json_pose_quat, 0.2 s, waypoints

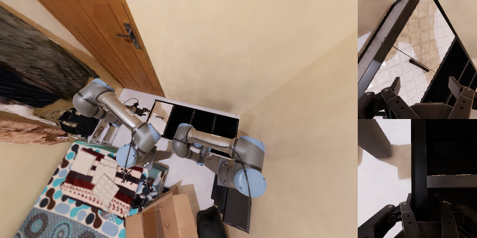R 189 15 294, 3 37 -93, 99 -14 -3, 45. L 456 559 471, 21 -53 -82, 42 -71 57, 88. Camera 71 -20 1598, 31 15 -94, 18 -98 -10
{"right": {"position": [0.189, 0.015, 0.294], "rotation": [0.135, -0.743, -0.642, -0.134], "gripper": 0.045}, "left": {"position": [0.456, 0.559, 0.471], "rotation": [0.296, 0.924, 0.238, 0.040], "gripper": 0.088}}

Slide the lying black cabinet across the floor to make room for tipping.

{"right": {"position": [0.193, 0.017, 0.295], "rotation": [0.135, -0.743, -0.640, -0.137], "gripper": 0.044}, "left": {"rotation": [0.296, 0.924, 0.239, 0.040]}}
